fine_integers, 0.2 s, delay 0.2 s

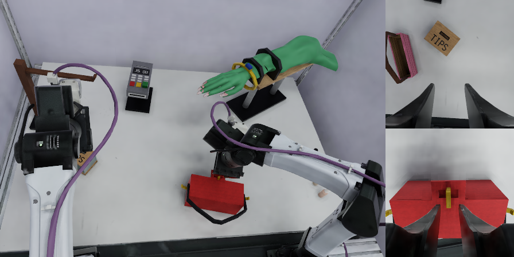R 242 -69 122, 40 -10 -91, -24 -97 0, 25. L 271 332 253, 70 5 -71, 8 -100 1, 40. Camera -118 200 859, 56 -21 -80, -11 -98 18
24214,-6868,12233,29985,-3631,6510,2466,27134,33221,25257,-28833,-1291,-11916,3978

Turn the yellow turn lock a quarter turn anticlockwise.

24832,-6758,10739,30092,-2964,6504,2506,27133,33223,25238,-28835,-1288,-11908,4036
